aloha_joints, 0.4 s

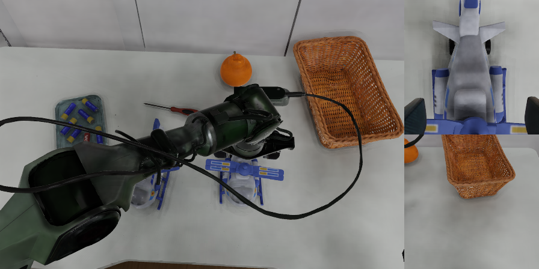R joints 2 -1 -29 -1 60 1, 117 -305 307, 90 3 -44, 4 -100 1, 100. L joints -54 127 -107 11 64 -57, 330 -63 134, 21 -6 -98, 1 -100 6, 70. Camera 16 0 761, 48 4 -88, 7 -100 0
[-0.937, 2.216, -1.865, 0.199, 1.115, -0.991, 0.70, 0.028, -0.013, -0.505, -0.022, 1.049, 0.021, 1.00]

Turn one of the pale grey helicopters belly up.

[-0.933, 2.360, -1.948, 0.222, 1.126, -1.003, 0.70, 0.028, -0.013, -0.505, -0.022, 1.049, 0.021, 1.00]
